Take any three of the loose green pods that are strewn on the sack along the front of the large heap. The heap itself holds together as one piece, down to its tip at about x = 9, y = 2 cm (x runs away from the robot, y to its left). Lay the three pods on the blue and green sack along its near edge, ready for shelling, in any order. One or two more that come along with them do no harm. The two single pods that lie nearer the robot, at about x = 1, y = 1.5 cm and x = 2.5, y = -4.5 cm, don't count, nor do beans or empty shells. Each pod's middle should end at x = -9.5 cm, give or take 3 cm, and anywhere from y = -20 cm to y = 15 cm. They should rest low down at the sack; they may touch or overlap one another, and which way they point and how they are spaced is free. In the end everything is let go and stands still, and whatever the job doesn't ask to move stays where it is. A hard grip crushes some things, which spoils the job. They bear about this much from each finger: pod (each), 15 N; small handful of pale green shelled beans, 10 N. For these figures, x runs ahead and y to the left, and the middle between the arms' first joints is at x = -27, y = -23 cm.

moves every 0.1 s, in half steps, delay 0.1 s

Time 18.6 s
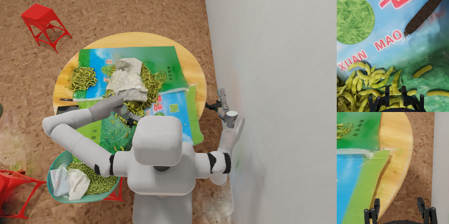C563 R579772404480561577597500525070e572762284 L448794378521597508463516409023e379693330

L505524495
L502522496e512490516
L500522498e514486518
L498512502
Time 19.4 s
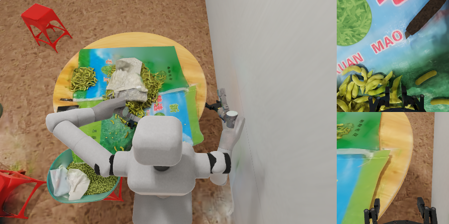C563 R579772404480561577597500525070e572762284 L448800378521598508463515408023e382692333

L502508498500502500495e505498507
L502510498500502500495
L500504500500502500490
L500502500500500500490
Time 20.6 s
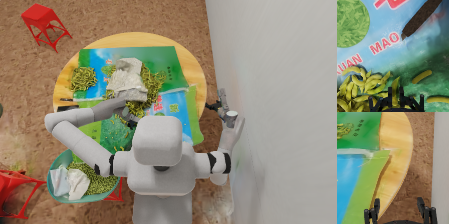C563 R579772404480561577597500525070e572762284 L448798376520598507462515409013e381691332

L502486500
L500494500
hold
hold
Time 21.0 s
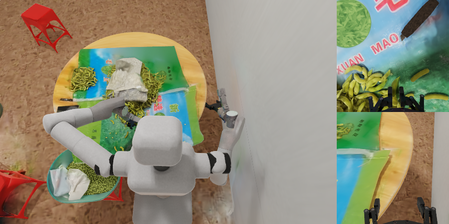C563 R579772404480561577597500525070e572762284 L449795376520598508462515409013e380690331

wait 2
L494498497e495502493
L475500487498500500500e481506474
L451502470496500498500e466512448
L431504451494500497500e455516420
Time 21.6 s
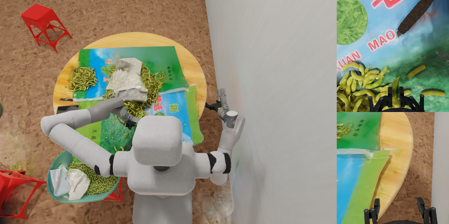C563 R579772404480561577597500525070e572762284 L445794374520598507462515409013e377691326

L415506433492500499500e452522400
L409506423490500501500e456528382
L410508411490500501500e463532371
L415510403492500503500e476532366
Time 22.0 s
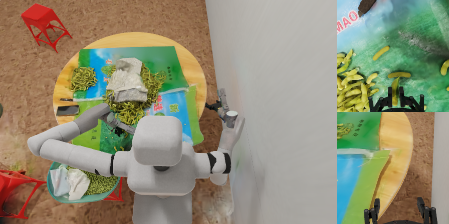C563 R579772404480561577597500525070e572762284 L427795361520598501460509409013e369695306

L423512400492498503500e490530368
L433512403491498505500e500528379
L451510420494498503500e510526398
L467506440496500503500e511520425
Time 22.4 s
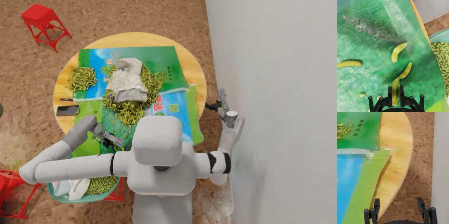C563 R579772404480561577597500525070e572762284 L413797343516599496459503409013e366701283

L480504461e509512455
L496502483e504506482
L498500496
hold
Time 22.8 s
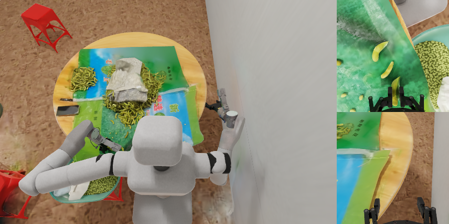C563 R579772404480561577597500525070e572762284 L408798335514599494459500409013e368703273

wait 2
L498510496
L497520494498500500500
L497520492
L498514496e502512500
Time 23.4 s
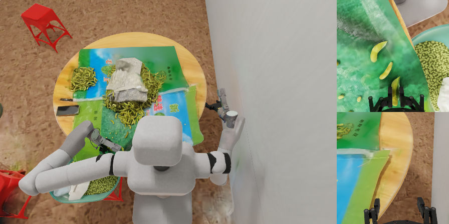C563 R579772404480561577597500525070e572762284 L408800335515599494460500409013e368703273

L500506498500500500514e502514496
L502500502500498500511
L500498500500500500508
L502496500
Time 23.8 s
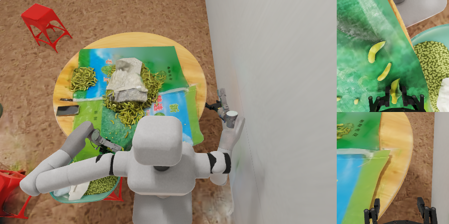C563 R579772404480561577597500525070e572762284 L407801334514599493460500408023e368704273

L502488500
L502482502
L497476506500500500516
L493472507500500500515
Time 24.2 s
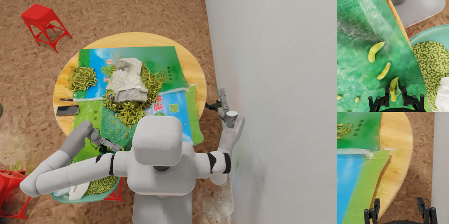C563 R579772404480561577597500525070e572762284 L407799334514599492460499409025e368705271

L491472509502500498510
L495482507
L493484507502500500532
L489478507500500500532
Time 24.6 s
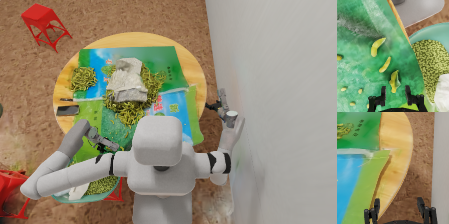C563 R579772404480561577597500525070e572762284 L406794335515599493460499409042e369706269

L487474508500500500522
L483476510502500500506
L483476510
L487480508e498486500
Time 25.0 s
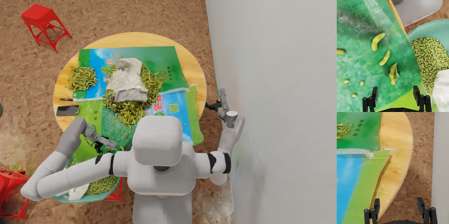C563 R579772404480561577597500525070e572762284 L403789336515599493459500409069e370706268

L494492503
hold
hold
hold
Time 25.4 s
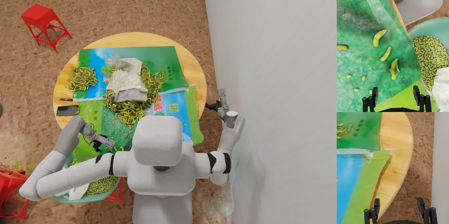C563 R579772404480561577597500525070e572762284 L402788337514599493459500409069e369705268

hold
hold
hold
hold
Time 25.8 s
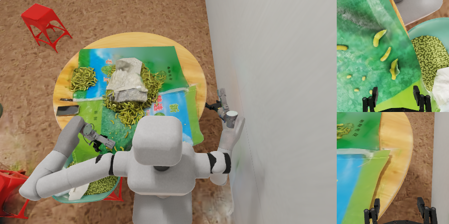C563 R579772404480561577597500525070e572762284 L402788337514599493459500409069e369705268

hold
hold
hold
hold
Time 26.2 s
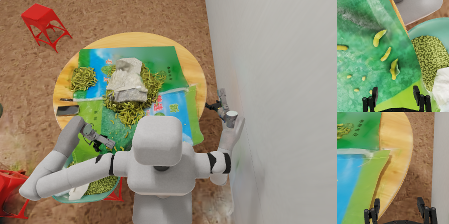C563 R579772404480561577597500525070e572762284 L402788337515599493459500409069e369705268

hold
hold
hold
hold
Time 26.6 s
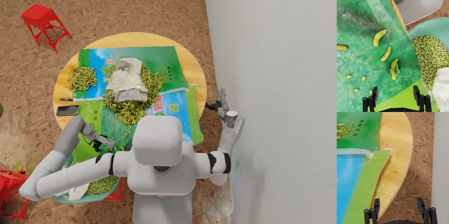C563 R579772404480561577597500525070e572762284 L402788337515599493459500409069e369705268

done
